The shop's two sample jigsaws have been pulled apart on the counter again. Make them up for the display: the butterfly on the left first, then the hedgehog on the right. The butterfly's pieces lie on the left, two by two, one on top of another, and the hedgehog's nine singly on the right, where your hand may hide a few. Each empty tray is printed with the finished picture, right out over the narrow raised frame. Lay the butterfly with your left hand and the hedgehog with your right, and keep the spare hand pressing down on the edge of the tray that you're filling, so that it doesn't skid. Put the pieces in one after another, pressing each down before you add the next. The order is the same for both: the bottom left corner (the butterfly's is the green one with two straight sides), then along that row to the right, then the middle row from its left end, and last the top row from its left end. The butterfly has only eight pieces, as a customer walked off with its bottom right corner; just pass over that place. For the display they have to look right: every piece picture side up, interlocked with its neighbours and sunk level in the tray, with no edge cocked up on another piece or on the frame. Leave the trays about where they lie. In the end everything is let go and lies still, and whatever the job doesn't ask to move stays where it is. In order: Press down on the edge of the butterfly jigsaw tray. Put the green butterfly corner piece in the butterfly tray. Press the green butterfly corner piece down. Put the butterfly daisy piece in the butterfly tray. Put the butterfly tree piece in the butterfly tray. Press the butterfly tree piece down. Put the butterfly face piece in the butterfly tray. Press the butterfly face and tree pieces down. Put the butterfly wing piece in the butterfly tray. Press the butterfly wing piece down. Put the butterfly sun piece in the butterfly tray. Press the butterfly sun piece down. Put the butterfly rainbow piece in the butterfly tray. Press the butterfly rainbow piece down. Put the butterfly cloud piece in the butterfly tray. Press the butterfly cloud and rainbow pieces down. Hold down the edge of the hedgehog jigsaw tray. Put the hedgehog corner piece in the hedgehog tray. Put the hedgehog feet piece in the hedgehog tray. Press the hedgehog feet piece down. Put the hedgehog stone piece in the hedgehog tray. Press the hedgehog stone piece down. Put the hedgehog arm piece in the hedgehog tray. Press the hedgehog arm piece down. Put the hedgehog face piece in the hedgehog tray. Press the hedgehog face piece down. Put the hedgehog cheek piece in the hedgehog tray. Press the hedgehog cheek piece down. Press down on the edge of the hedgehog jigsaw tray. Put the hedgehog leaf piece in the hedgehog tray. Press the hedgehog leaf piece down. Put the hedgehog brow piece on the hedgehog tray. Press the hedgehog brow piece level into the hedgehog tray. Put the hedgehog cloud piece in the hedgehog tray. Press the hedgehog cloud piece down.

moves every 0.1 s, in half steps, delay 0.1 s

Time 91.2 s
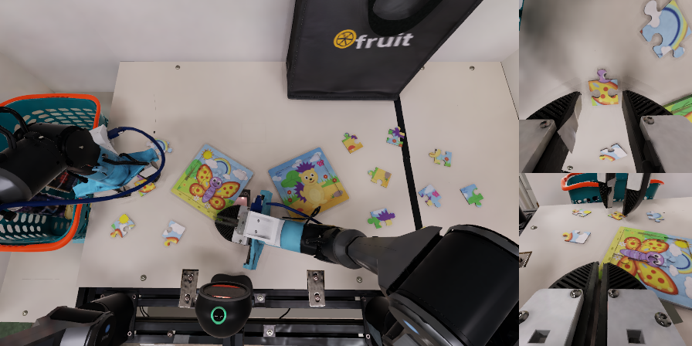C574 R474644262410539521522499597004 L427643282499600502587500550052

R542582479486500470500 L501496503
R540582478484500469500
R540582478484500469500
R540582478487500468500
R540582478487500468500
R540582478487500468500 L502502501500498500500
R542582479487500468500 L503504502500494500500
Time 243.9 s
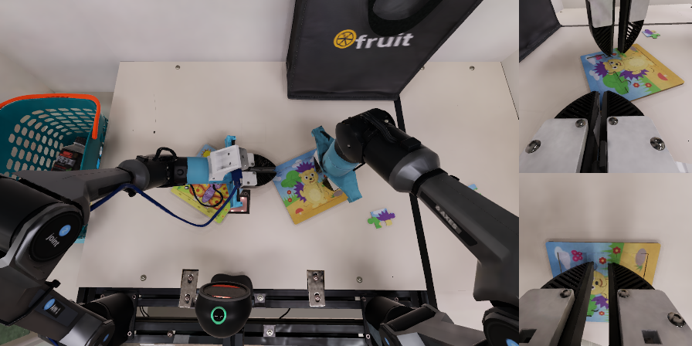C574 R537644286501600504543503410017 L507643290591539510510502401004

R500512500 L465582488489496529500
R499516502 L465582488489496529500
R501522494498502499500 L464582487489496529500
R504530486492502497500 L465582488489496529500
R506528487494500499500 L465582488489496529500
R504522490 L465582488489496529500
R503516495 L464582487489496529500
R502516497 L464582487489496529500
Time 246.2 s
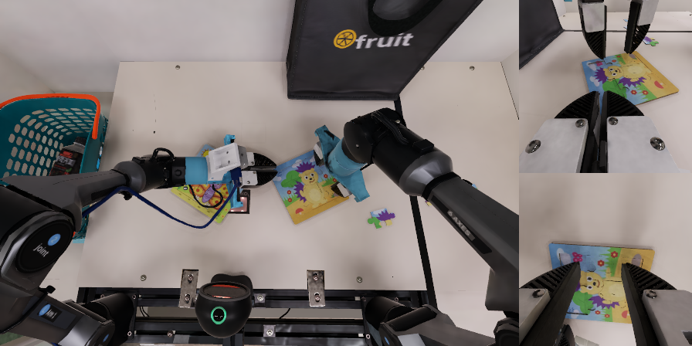C574 R540641287501600506549505413051 L508639289592538511512500401004

R610484482497448498500 L536498416495474511500
R624486479497440498500 L539502407497470512500
R634488478498432499500 L539504407496468514500
R644490477498426499500 L528506428497472512500
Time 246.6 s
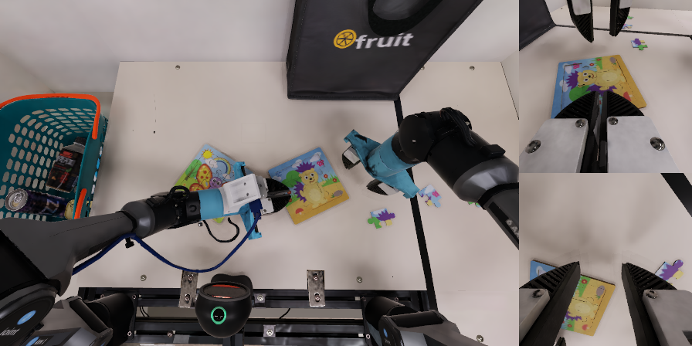C574 R560639285500600506572504431052 L516639273588543520524498403004

R650492476499422497500 L518508445498478511500
R650494476499420497500 L504506474499486506500
R650494478498420499500 L495504492500492504500
R647498484500422500500 L493502500
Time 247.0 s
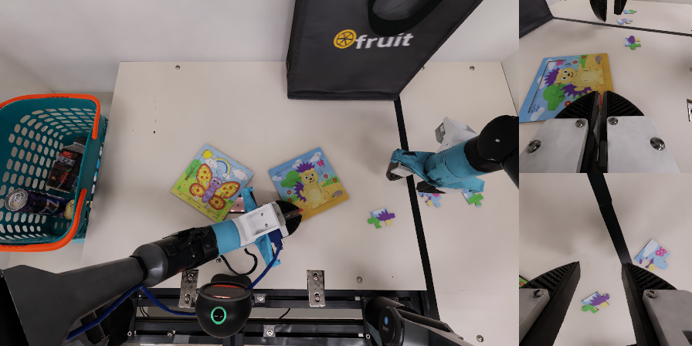C574 R586638280499600505594502467052 L520640264583547529534499406004

R643502486500424500500 L490502501
R632504486500430500500 L491502499
R623506488500434500500 L492502497
R603510489499444502500 L496500500
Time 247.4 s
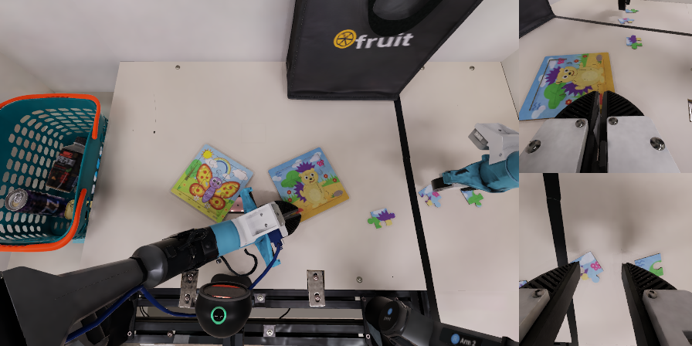C574 R610639278498600503600502507052 L519640264583547530535499406004

R589512490499452502500
R561512493501466503500
R542512498501476503500
R522510499501488503500
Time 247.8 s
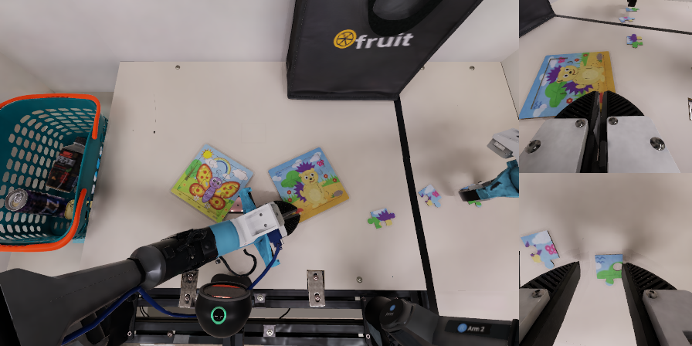C574 R625642276497600502595503532052 L519640264582548530535499406004

R511506502502494501500
R506502501
R505498503
R503498502
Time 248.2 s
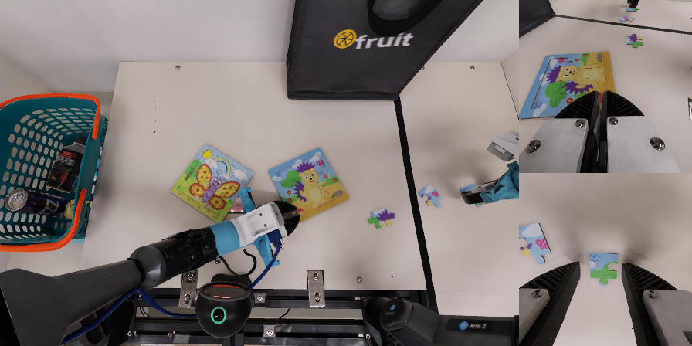C574 R626644276496600501593503537052 L519640264582548530535499406004

R503498502
R503498502
R503498502
R502498504
hold
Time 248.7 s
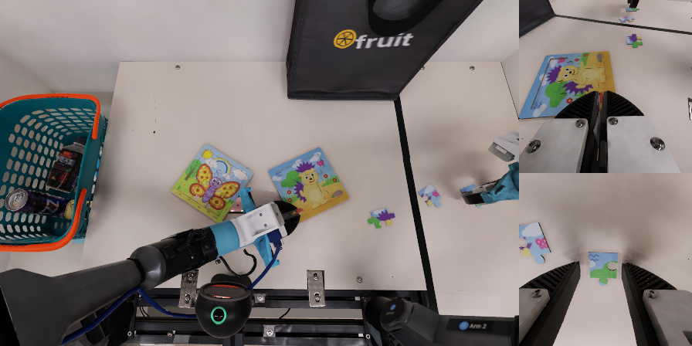C574 R627644275496600502593504537052 L519640264582548530535499406004

hold
hold
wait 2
R501512498 L503510495
R503522495 L505520492501502503500
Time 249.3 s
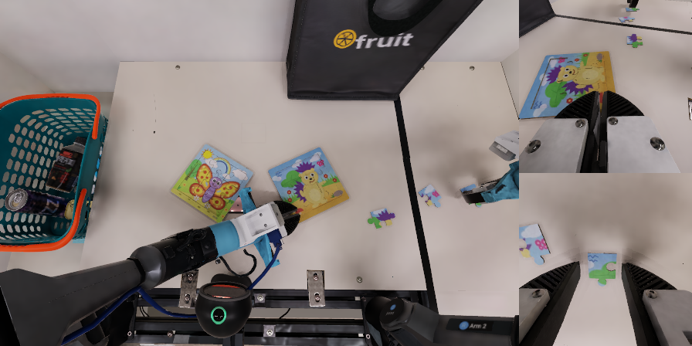C574 R627644276496600502593503536052 L519640264582548530535499406004

R500524496 L505522492
R499524494 L503520495
R496516495 L494528494497500505500
R496510495 L485542493494500513500
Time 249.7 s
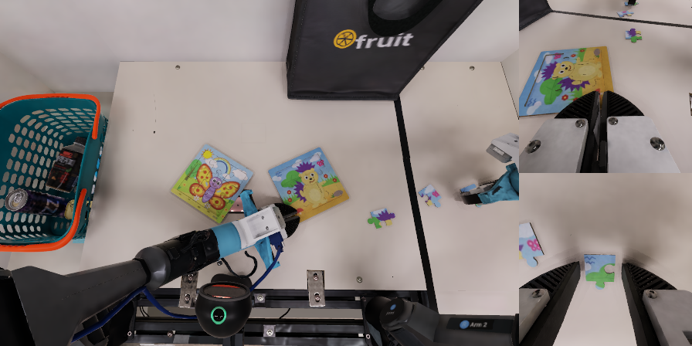C574 R628646276496600502593503536052 L519642263582550530534500406004

R496508495 L476554490491498518500
R496506495 L468568487490498524500
R496506495 L458580483488498530500
R497504498 L451592481486498534500
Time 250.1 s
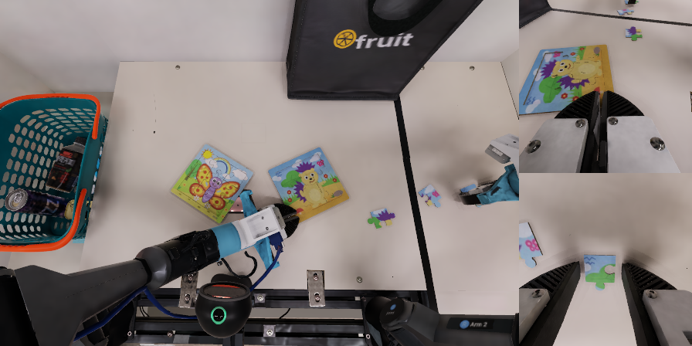C574 R627647275496600502593503536052 L519643263581550530534500406004

L453588480487500532500
L453586480487498532500
L453586480487498532500
L453586480487498532500
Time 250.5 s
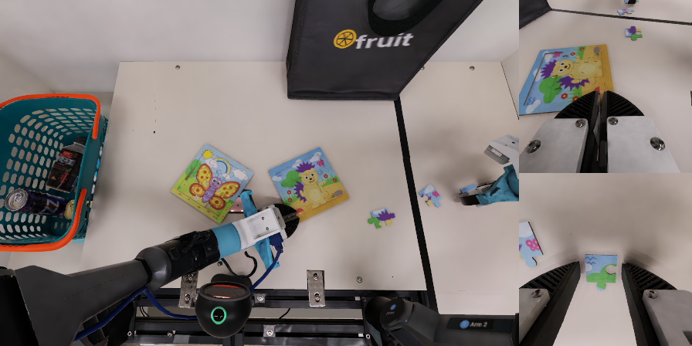C574 R627647275496600502593503536052 L519643263581550530534501406004

L453586480485498531500
L453586480485498531500
L453586480485498531500
L453586480485498531500
R498502499499500502482 L453586480485498531500
R498502499499500502482 L453586480485498531500
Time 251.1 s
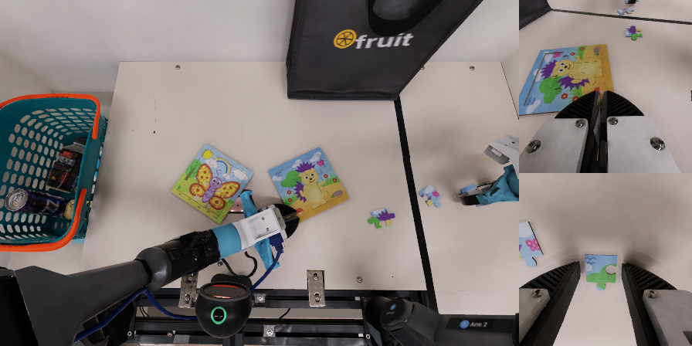C574 R627647275496600502593503536048 L519643263581550530534501406004

R498502499499500502489 L453586480485498531500
L453586480485498531500
L453586480485498531500
L453586480485498531500
R498492499499500502506 L453586480485498531500
R498484499 L453586480485498531500
R490478501 L453586480485498531500
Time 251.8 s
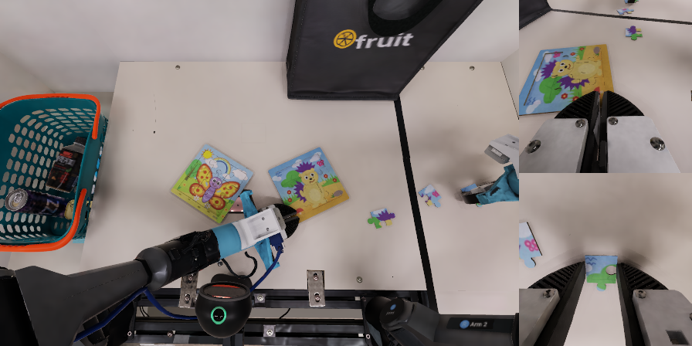C574 R627647275496600502593503536038 L519643263581550530534501406004

R483472501 L453586480485498531500
R462468507 L453586480485498531500
R444466510 L453586480485498531500
R415468511503498499500 L453586480485498531500
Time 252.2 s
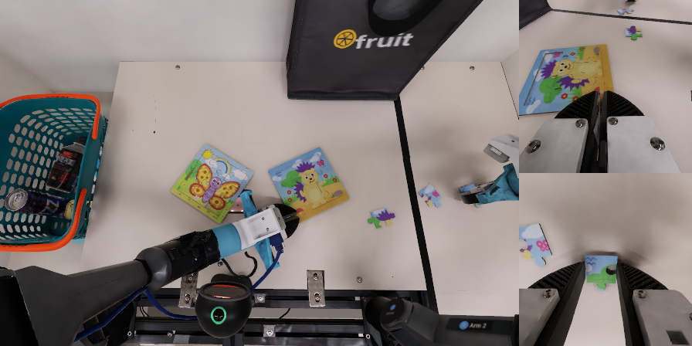C574 R624645275494600501593505537038 L519643263581550530534501406004

R399474510 L453586480485498531500
R383476514 L453586480485498531500
R375478519504500498500 L453586480485498531500
R364478521 L453586480485498531500
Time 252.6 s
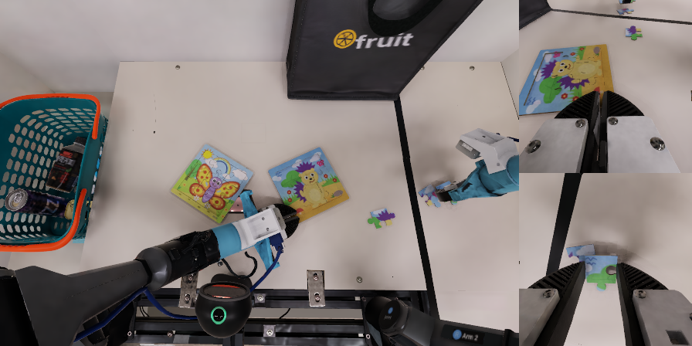C574 R606642276493600500592507539038 L519643263581550530534501406004

R358480524505500496500 L453586480485498531500
R350482524507500497500 L453586480485498531500
R346484524507500497500 L453586480485498531500
R344486523507500497500 L453586480485498531500
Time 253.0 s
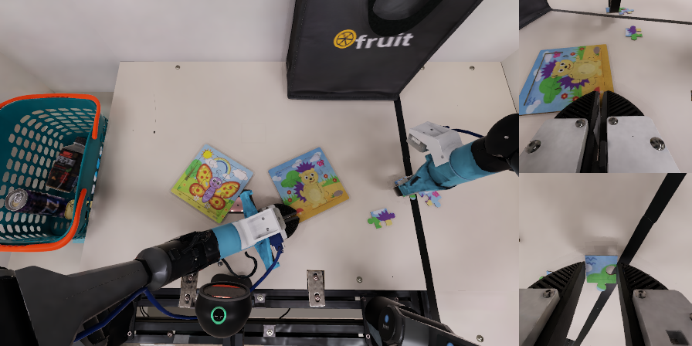C574 R581640279494600499591506541038 L519643263581550530534501406004

R344488523506500499500 L453586480485498531500
R349488523506500499500 L453586480485498531500
R352488525506500499500 L453586480485498531500
R359490530506502499500 L453586480485498531500
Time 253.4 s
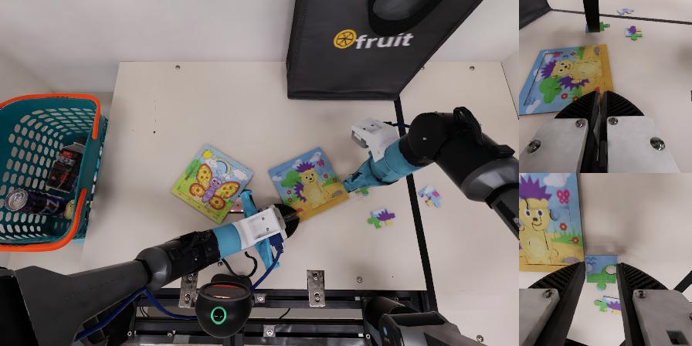C574 R554640281494600499590506542038 L519643263581550530534501406004

R364492528506500499500 L452586482485498531500
R378492525506500499500 L453586480485498531500
R388492520 L453586480485498531500
R408494518 L453586480485498531500
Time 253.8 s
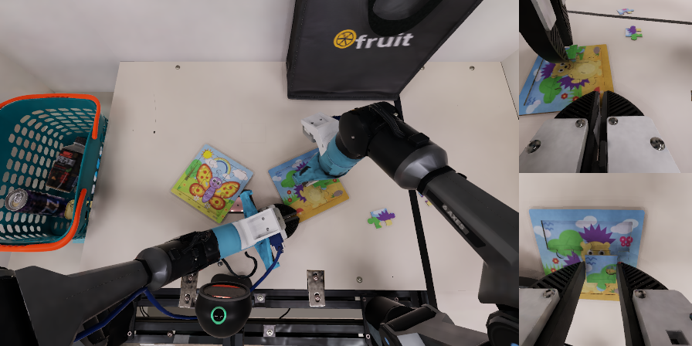C574 R531640285494600500590506543038 L519643263581550530534501406004

R422496515 L453586480485498531500
R445496513 L453586480485498531500
R463498510 L453586480485498531500
R480500506 L452586482485498531500
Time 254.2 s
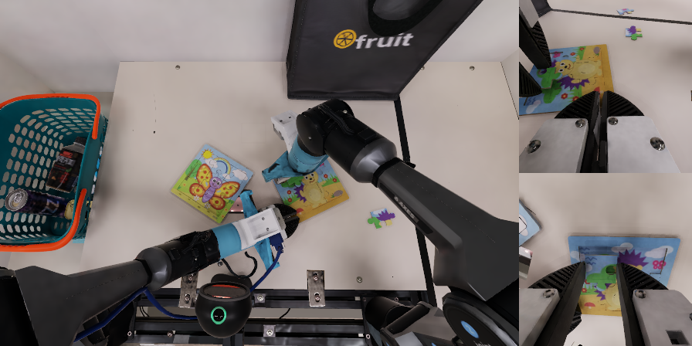C574 R518642287494600500590505543038 L519643263581550530534501406004

R488504504 L453586480485498531500
R492504505 L453586480485498531500
R495504504 L453586480485498531500
R496500507506498499500 L453586480485498531500
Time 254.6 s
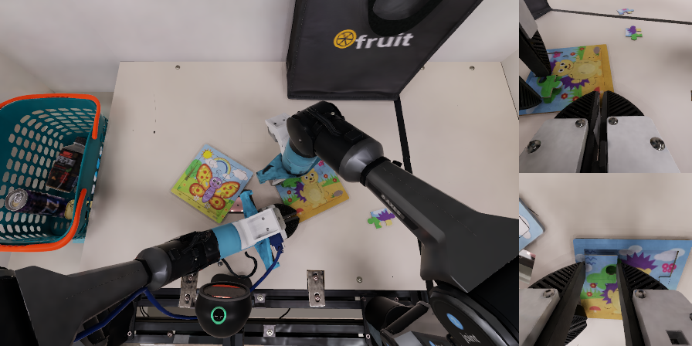C574 R516644286495600499590505542038 L519643263581550530534501406004

R497498508506498499500 L453586480485498531500
R500496507 L453586480485498531500
R500496507 L453586480485498531500
R500494507 L453586480485498531500
R500494507 L453586480485498531500
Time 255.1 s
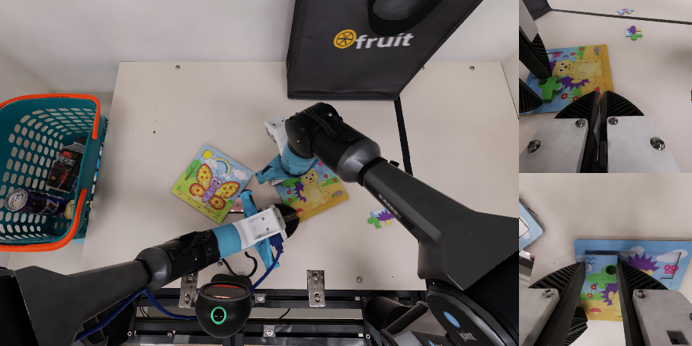C574 R516644286495600499590505543038 L519643263581550530534501406004

R499496506 L452586482485498531500
R498496503 L453586480485498531500
R499496502 L453586480485498531500
R500496500 L453586480485498531500
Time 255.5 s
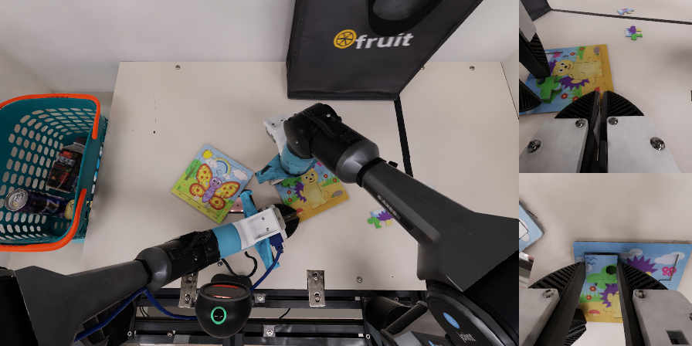C574 R516644287496600500590504543038 L519643263581550530534501406004

R500496500 L453586480485498531500
R499496502 L453586480485498531500
L453586480485498531500
L453586480485498531500
L453586480485498531500
R497502501 L453586480485498531500
R496506500 L453586480485498531500
R496508500 L453586480485498531500
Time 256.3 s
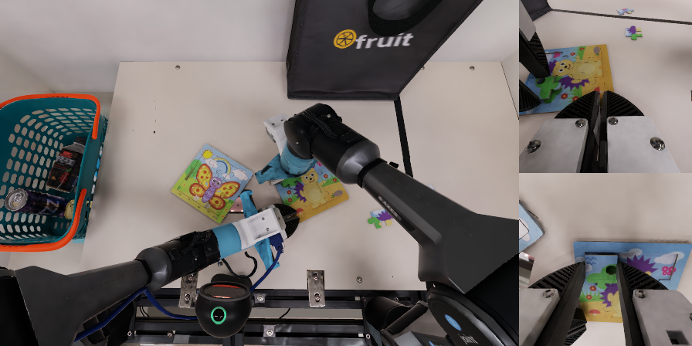C574 R516644287496600501590503543038 L519643263581550530534501406004

R497510498 L452586482485498531500
R499510497 L453586480485498531500
R499508497 L453586480485498531500
R501506498 L453586480485498531500
